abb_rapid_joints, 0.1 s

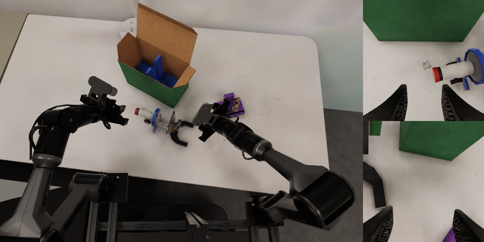R joints 33 86 -40 -20 1 -10, 294 -49 103, 55 43 -71, 82 -45 36, 59. L joints 2 56 -44 -16 52 32, 249 244 203, 55 -26 -79, -41 -91 1, 32. Camera -23 2 878, 34 4 -94, 12 -99 0
T_ROB_R: MoveAbsJ [33.3,86.2,-40.0,-20.3,1.4,-10.0], vmax, fine, tool0;
T_ROB_R: g_MoveTo 59.1;
T_ROB_L: MoveAbsJ [1.6,55.7,-43.8,-16.2,52.0,31.6], vmax, fine, tool0;
T_ROB_L: g_MoveTo 32.5;

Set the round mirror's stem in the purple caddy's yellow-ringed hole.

T_ROB_R: MoveAbsJ [33.7,83.6,-46.9,10.1,19.9,-38.9], vmax, fine, tool0;
T_ROB_R: g_MoveTo 60.3;
T_ROB_L: MoveAbsJ [2.1,55.4,-44.8,-16.7,50.8,31.3], vmax, fine, tool0;
T_ROB_L: g_MoveTo 31.9;
